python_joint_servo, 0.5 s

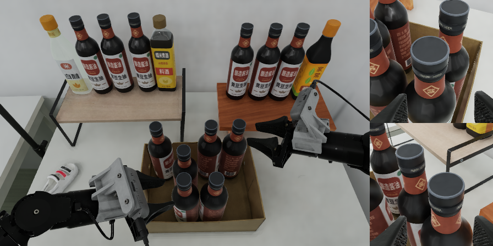R joints -11 76 -53 74 64 -97, 315 -148 252, 46 79 -40, 85 -52 -6, 50. L joints -33 52 -37 -55 38 66, 175 63 245, 35 -79 -50, -90 -43 5, 51. Camera -1 -3 708, 61 4 -79, 2 -100 -4
right.servo_j([-0.187, 1.331, -0.917, 1.285, 1.117, -1.697])
right.gripper.move(0.050)
left.servo_j([-0.583, 0.907, -0.642, -0.952, 0.662, 1.146])
left.gripper.move(0.051)

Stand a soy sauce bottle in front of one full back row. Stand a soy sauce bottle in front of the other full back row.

right.servo_j([-0.033, 1.528, -1.074, 1.181, 1.058, -1.775])
right.gripper.move(0.051)
left.servo_j([-0.762, 1.095, -0.621, -1.125, 0.379, 1.364])
